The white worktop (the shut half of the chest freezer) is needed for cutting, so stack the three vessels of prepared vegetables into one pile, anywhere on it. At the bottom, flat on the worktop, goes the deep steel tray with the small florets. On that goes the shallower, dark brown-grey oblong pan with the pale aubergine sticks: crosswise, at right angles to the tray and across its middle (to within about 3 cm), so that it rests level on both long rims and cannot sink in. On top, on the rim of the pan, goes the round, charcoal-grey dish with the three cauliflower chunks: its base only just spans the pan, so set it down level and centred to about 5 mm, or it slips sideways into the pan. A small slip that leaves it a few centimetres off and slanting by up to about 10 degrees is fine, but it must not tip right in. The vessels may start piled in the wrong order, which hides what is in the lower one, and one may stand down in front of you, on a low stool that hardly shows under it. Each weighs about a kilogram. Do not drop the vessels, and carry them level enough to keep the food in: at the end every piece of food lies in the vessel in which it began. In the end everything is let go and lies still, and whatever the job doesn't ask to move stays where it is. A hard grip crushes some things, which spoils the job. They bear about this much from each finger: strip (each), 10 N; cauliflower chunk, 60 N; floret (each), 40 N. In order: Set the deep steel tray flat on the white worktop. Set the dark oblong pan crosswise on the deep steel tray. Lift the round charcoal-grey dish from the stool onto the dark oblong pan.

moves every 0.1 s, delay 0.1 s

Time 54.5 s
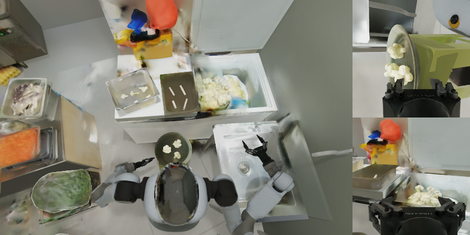C568 R622759328466525591594500535102e593773199 L459894311580545539460589480059e399777238

hold
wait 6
R501500501499500499500e503498500
R503500503498499496500e510494498
R506501506496498491500e520487497
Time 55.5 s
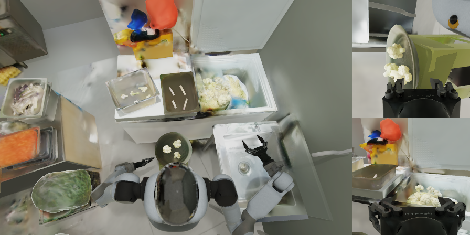C568 R623759328466527590594498535102e596771199 L459894311580545539459589480059e400777238

R508501509493498486500e530479496
R509500513492497482500e539472497
R507499517491494479500e546465500
R506498521491492477500e551458505
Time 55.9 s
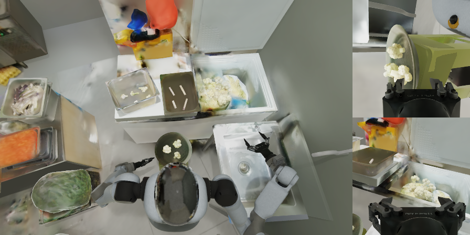C568 R627760334471544585589480541102e610761199 L459894311580545539459589480059e400777238

R502497527491491474500e554452511
R496497531492489472500e554447518
R487497536493486472500e552444527
R479499540494484472500e549443537
